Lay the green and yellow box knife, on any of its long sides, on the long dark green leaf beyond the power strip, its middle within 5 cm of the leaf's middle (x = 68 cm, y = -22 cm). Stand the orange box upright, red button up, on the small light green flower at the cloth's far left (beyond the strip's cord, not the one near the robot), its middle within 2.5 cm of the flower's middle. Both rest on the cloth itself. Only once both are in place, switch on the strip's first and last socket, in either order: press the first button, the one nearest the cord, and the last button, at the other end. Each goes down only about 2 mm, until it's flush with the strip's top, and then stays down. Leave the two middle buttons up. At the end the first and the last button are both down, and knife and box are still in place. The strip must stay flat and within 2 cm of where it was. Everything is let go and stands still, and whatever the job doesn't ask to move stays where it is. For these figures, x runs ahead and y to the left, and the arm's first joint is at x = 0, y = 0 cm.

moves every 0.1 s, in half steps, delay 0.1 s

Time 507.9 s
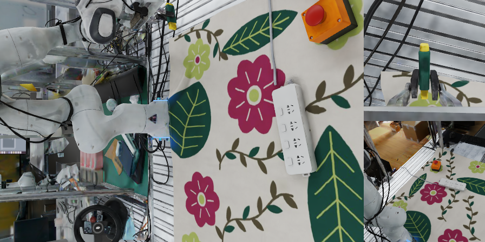C533 R264648353498600499598502520018e241500281

R567494438
R557496451
R559496451
R561496449
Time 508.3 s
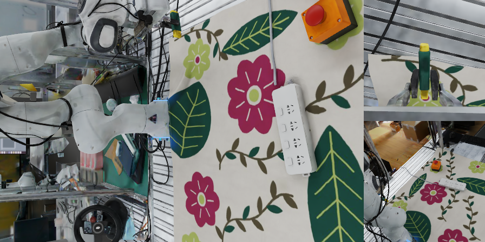C533 R272648343498600498598502520018e238499278

R567496442
R558496455504500496490
R560496453504500496490
R561496451506500496490
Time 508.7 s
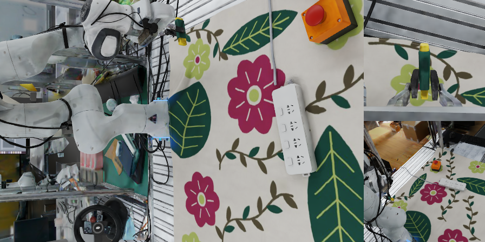C533 R280648334498600498598503520018e237498276

R569496442506500496490
R558498453506500496490
R559498451
R561498449
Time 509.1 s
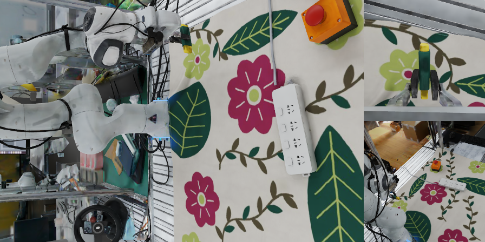C533 R288648326498600499598502520018e237498274

R569498440
R559498451
R563500449
R565500444
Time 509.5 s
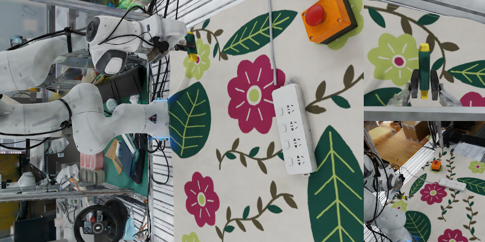C533 R295648317498600500598502520018e238498272

R573500438
R561502449
R565502444
R569504444
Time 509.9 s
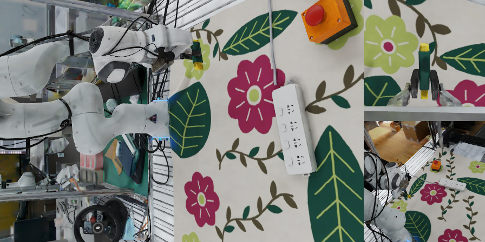C533 R303648308498600500598502519018e240498271

R577504438
R567506450
R571508448
R575510446
